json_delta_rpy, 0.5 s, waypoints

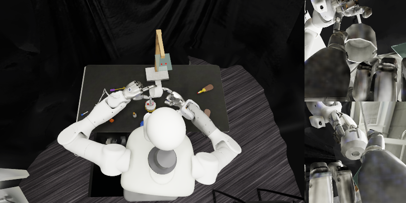R 386 6 316, -31 87 39, -87 -42 26, 87, tips -54 -52 202, -52 -153 201, -17 -80 100, 3 -81 93, 21 -87 83. L 404 70 369, 32 -86 -39, 43 -24 87, 69, tips -44 65 201, -45 149 201, -13 80 100, 8 81 93, 26 87 83. Camera 1 43 1275, 35 2 -94, 9 -100 1

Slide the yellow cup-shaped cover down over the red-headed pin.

{"right": {"position": {"x": 0.6, "y": -0.7, "z": -0.9}, "rotation": {"roll": 0.1, "pitch": -0.1, "yaw": 0.0}, "grip": 0.96, "thumb": {"thumb_x": 0.0, "thumb_y": -0.1, "thumb_z": 0.0}, "index": {"index_x": 0.5, "index_y": 1.1, "index_z": 0.2}}, "left": {"position": {"x": 53.9, "y": 14.8, "z": 25.0}, "rotation": {"roll": -0.3, "pitch": 8.6, "yaw": 8.2}, "grip": 0.26}}
